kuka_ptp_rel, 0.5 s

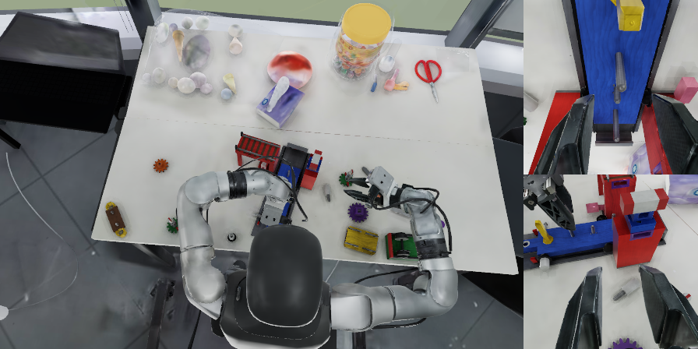R joints -32 -80 15 0 55 20 62, 299 -173 160, 35 79 -50, 91 -41 0, 26. L joints -99 36 -89 2 24 -26 -64, 294 -1 74, 29 -7 -95, 24 97 0, 40. Camera -41 37 993, 39 2 -92, 9 -100 2

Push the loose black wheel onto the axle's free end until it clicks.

R: GRIP(26.6)
L: PTP_REL {A1 -0.73, A2 17.51, A3 2.82, A4 -23.06, A5 0.33, A6 3.22, A7 -2.42}
L: GRIP(33.3)
